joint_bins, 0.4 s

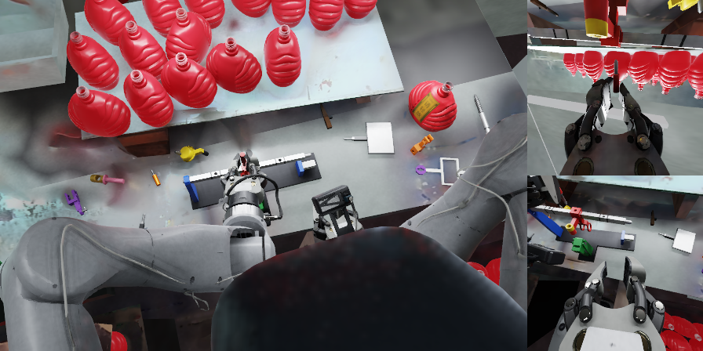R joints 17 -64 -66 -133 76 37 -80, 351 -147 156, 83 14 -54, 15 -99 -3, 30. L joints -8 -81 41 -103 106 -46 -65, 484 -5 198, 89 -20 -40, 19 98 -5, 9. Camera 163 35 1042, 31 -8 -95, -26 -97 0

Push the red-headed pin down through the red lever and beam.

128 128 128 128 128 128 128 65 117 110 148 135 122 143 129 0
